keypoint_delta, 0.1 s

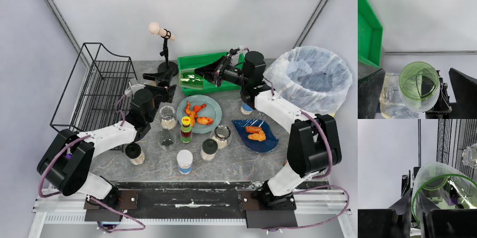R 60 555 524, -85 7 52, 7 100 -1, 7. L -43 597 521, 28 2 96, 1 -100 1, 87. Camera 860, -2 87 50, 100 3 0

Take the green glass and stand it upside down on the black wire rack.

R494498496499503498498489498 L505496496503498497505498499
